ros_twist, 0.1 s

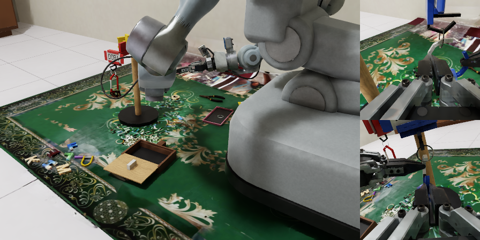R 407 -46 212, 81 55 -21, 51 -83 -20, 5. L 447 -12 221, 54 -81 -23, -83 -56 -2, 3. Camera -365 993 696, 51 -71 -48, -81 -58 -1

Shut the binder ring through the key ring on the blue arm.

right_twist: {linear: {x: 0.019, y: -0.005, z: 0.012}, angular: {x: 0.01, y: -0.03, z: -0.02}}
right_gripper: {position: 0.000}
left_twist: {linear: {x: 0.000, y: 0.000, z: 0.000}, angular: {x: 0.00, y: 0.00, z: 0.00}}
left_gripper: {position: 0.000}
